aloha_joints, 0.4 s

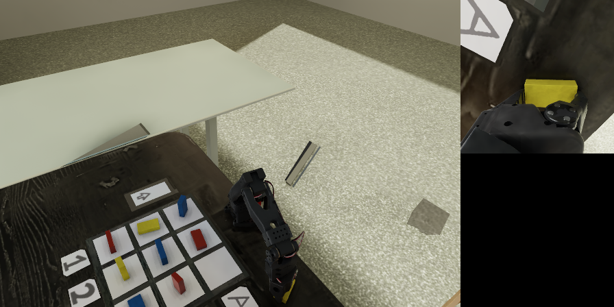R joints -85 28 -1 57 129, 17 246 12, 1 14 -99, -85 -52 -8, 57. Camera 278 481 703, -36 -68 -64, -88 47 0
[-1.483, 0.483, -0.015, 0.986, 2.257, 0.49]

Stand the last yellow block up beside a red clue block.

[-1.471, 0.423, -0.045, 1.089, 2.167, 0.14]
